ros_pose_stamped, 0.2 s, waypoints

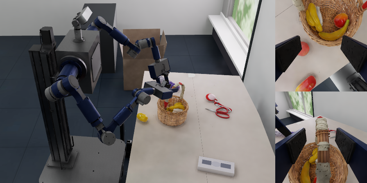R 542 18 247, 64 70 -31, 74 -67 2, 52. L 491 125 179, 28 -27 -92, -57 -82 7, 70. Camera 504 -1558 1290, -9 82 -56, 99 11 0
right_pose: {position: {x: 0.5424, y: 0.0175, z: 0.2468}, orientation: {x: -0.737, y: -0.334, z: -0.540, w: 0.230}}
right_gripper: {position: 0.0519}
left_pose: {position: {x: 0.4912, y: 0.1246, z: 0.1792}, orientation: {x: 0.938, y: -0.286, z: 0.177, w: 0.089}}
left_gripper: {position: 0.0702}

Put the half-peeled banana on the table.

right_pose: {position: {x: 0.5461, y: 0.0191, z: 0.2506}, orientation: {x: -0.732, y: -0.343, z: -0.536, w: 0.244}}
right_gripper: {position: 0.0452}
left_pose: {position: {x: 0.5009, y: 0.1063, z: 0.1668}, orientation: {x: 0.948, y: -0.258, z: 0.170, w: 0.078}}
left_gripper: {position: 0.0610}
